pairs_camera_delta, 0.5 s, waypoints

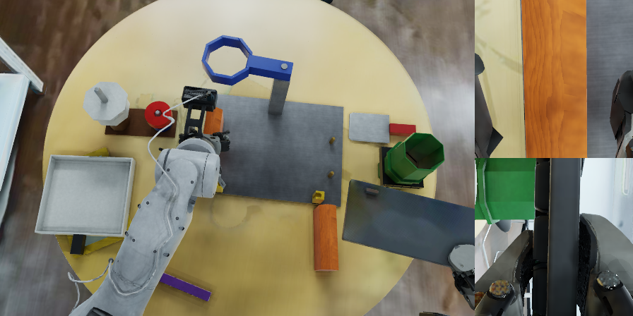R 417 179 729, -45 -85 29, 0 -32 -95, 22. L -65 -57 883, 8 -34 94, 99 12 -4, 66. Camera 918, 0 -31 -95

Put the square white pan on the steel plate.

R: position x=+47 y=+0 z=-1 rotation rx=+0.2 ry=+0.3 rz=+0.2 grip=-22 | L: position x=-36 y=+21 z=-49 rotation rx=-1.3 ry=+0.0 rz=+10.6 grip=-20
